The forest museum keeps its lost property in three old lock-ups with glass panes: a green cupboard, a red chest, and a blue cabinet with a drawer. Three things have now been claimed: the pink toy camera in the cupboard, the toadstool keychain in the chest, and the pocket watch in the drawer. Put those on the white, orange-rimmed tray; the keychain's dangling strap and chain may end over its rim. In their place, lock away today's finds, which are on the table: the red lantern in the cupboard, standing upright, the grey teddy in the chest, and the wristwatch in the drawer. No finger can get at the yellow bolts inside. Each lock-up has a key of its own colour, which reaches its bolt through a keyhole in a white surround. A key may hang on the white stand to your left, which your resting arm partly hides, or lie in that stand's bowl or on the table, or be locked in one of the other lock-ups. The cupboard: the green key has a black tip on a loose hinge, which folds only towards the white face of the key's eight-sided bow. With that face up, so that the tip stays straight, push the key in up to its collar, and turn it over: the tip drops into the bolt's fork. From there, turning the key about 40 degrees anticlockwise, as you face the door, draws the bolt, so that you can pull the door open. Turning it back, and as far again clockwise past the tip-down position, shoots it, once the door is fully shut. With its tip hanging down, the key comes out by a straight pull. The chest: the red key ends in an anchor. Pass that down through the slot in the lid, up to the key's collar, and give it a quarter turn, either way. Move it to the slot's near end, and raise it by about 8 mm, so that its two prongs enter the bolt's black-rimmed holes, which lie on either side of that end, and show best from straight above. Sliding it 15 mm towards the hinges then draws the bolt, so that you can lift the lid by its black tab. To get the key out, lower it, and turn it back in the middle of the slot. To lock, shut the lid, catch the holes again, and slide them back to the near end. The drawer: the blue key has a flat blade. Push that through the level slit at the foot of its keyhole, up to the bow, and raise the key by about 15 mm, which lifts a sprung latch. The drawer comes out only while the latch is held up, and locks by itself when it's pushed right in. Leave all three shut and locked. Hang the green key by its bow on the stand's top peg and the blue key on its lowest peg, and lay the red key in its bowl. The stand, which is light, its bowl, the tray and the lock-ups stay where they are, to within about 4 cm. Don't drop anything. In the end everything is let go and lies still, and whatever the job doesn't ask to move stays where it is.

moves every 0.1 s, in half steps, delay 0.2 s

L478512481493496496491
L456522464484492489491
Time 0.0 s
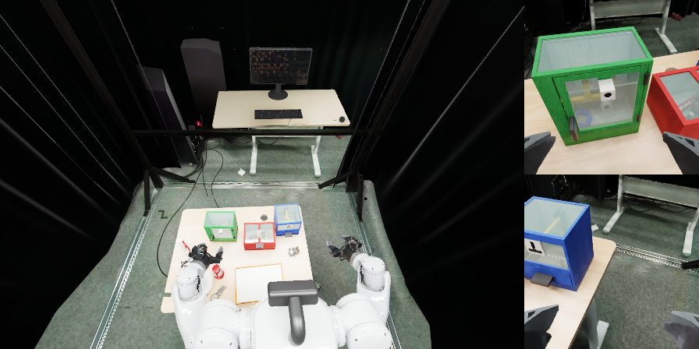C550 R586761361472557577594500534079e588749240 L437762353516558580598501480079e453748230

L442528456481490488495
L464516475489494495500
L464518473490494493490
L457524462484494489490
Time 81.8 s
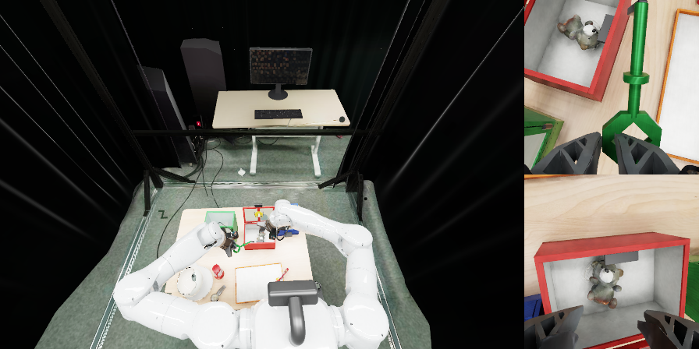C550 R501777378469595508405469502044e590704333 L463778359536591520536506407009e400691283

R517452478519476520500 L536508498506472479492
R512464479519476520495 L538506498506470479492
R509472482521476521500 L538508498504470478492
R505482483519476520495 L538508498504472478492
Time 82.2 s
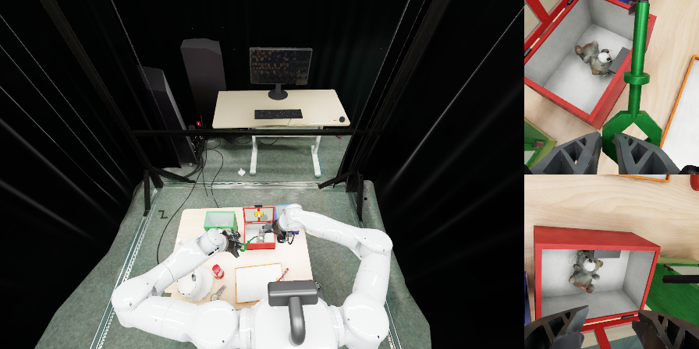C550 R504766373451586516413455477036e605703327 L471779360544583535559502419009e399694279

R502490486519476520500 L536508498504472478492
R499498487519476520500e531524465 L538508498506472479492e501524490
R498502487517478520500e526526468 L538508498506472479492e502526494
R495506488515478519495 L538508497505472476492
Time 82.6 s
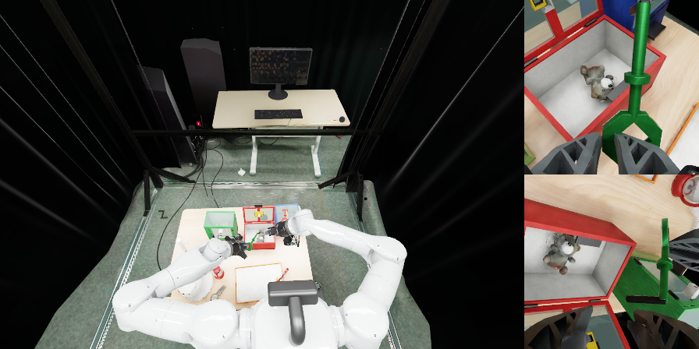C550 R504762371437576519426449457031e613704321 L477780361547575547574496432009e399696278

R496506491514480517495 L534508497504476480492
R502506494509488511500 L527510493502484486492
R502506494508490509500 L524506495501488488492
R499506496508490509500 L520506497501488490492
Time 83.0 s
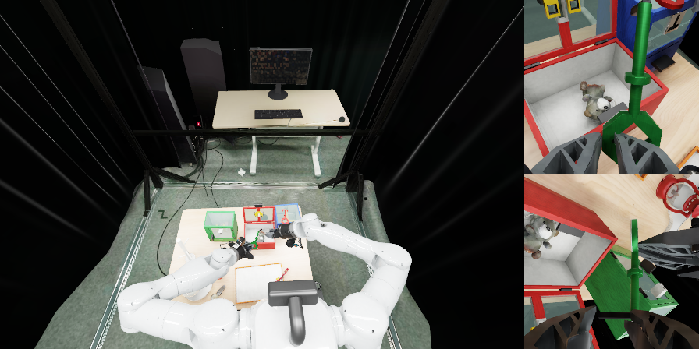C550 R503762370425564517441447440027e617707316 L483781362547566559584487448009e400700278

R501506498507492506500 L518504497500490492492
R501506496505492506500 L516504496500492492493
R501504498505494506500 L515502498502492492492
R501506498505494506500 L513504498502492494493
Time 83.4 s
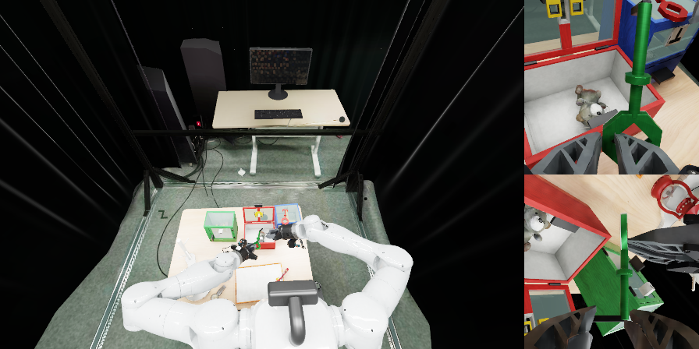C550 R502762369420559515449447432026e618708314 L486782362546562564587482455009e400703279

R498504493511486512495 L511504497
R496504493518480518495 L507502498
R501510496510488509500
R502510499
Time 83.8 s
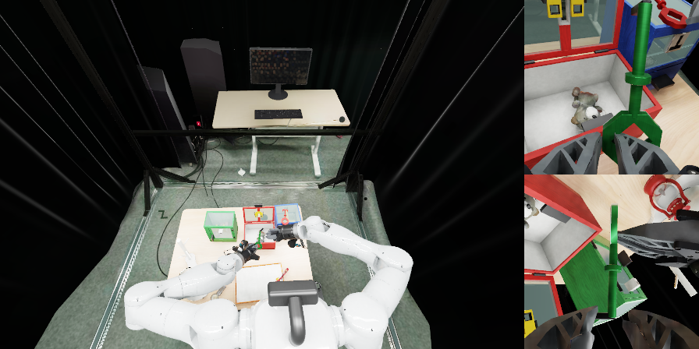C550 R501761368415551512459449424023e618709314 L488782362545560567589480458009e401704280

R499502498
R499502498
R499502498
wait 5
R483510501496502501500
R472516504493502502500
R470516504494502505500
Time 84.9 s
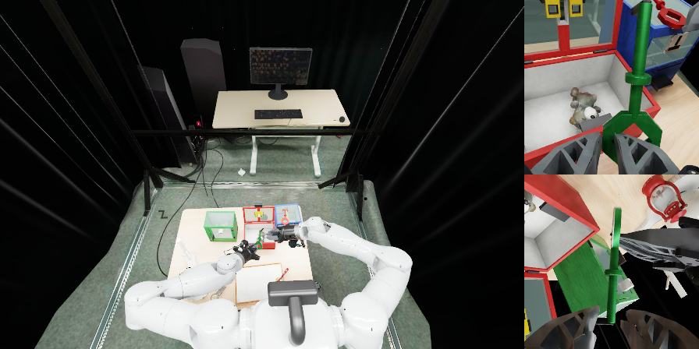C550 R501762368413548511463450422022e618710314 L489782362545560567589480458009e401704280

R476514503
R481512501
R485510502
R491506504
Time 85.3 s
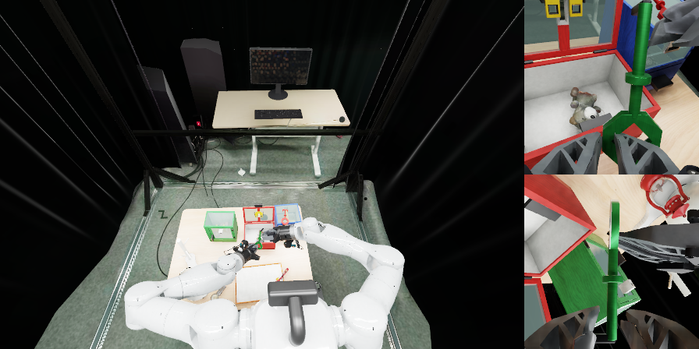C550 R496765369412547510463447424022e614712316 L489782362545560567589480458009e401704280

R491506502
R491506502
R492506500
R491506502
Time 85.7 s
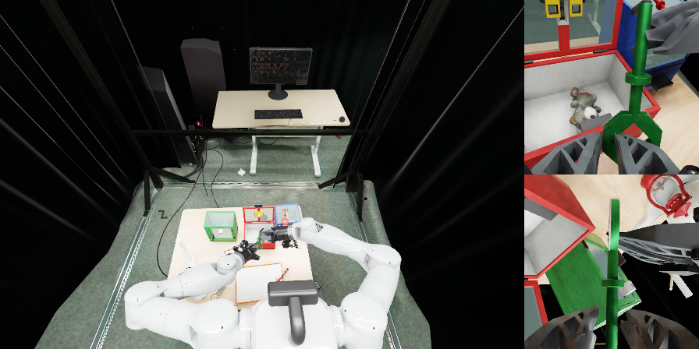C550 R493766369412547510463447424022e612713318 L489782362545560567589480458009e401704280

R491506502
R494506500
R498504501498500499478
R499502502498500499478
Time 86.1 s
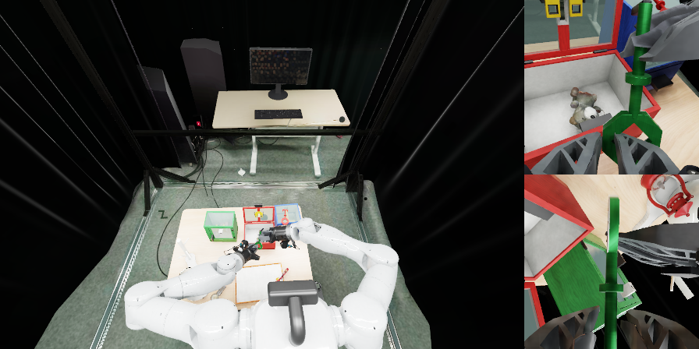C550 R492767369412547510463447424022e610714318 L489782362545560567589480458009e401704280

R500498500500500500492
R500498500500500500493
R500498500500500500493
R500498500500500500493
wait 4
L500500500500500500514
L500500500500500500513
L500500500500500500509
